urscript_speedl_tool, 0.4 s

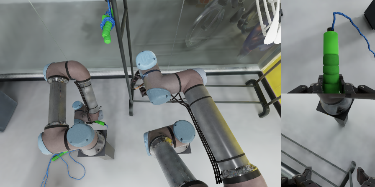R 75 697 412, 19 97 14, -89 23 -40, 88. L -447 1339 472, 19 98 -6, -37 1 -93, 31. Camera 1506, -1 87 50, 100 1 0

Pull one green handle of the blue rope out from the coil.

speedl(in_tool([0.029, 0.048, 0.019, 0.05, 0.11, -0.07]), a=5) # right
rq_move(0) # right
speedl(in_tool([0.028, -0.029, 0.045, -0.01, -0.01, -0.06]), a=5) # left
rq_move(255) # left
